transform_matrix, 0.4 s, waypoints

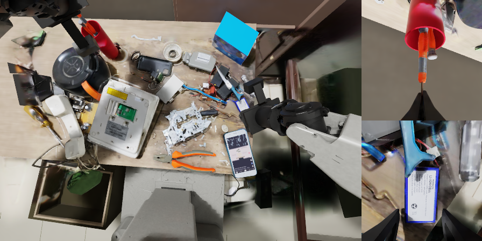R 412 -249 21, 22 12 -97, 47 -88 0, 49. L 610 238 209, 54 32 -78, -51 86 0, 2. Camera 328 -53 514, 10 5 -99, 7 -100 -4
right matrix: 0.854 0.470 0.223 0.412 0.456 -0.883 0.116 -0.249 0.251 0.003 -0.968 0.021; gripper: 0.049
left matrix: -0.669 -0.514 0.537 0.610 -0.404 0.858 0.317 0.238 -0.623 -0.004 -0.782 0.209; gripper: 0.002

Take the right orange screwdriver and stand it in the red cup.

right matrix: 0.851 0.468 0.239 0.426 0.451 -0.884 0.124 -0.246 0.269 0.002 -0.963 0.017; gripper: 0.050
left matrix: -0.678 -0.507 0.532 0.608 -0.402 0.862 0.309 0.235 -0.615 -0.005 -0.789 0.166; gripper: 0.000
